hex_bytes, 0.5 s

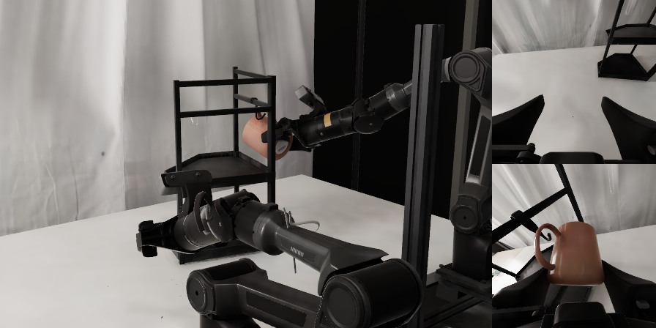R 68 295 1408, -85 34 40, 51 39 76, 82. L -125 369 972, -50 45 75, 85 8 52, 100. Camera 520, 0 24 97, 100 0 0

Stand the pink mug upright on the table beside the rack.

7E790860A8308157B756FA06A4E7C755B61E65F000
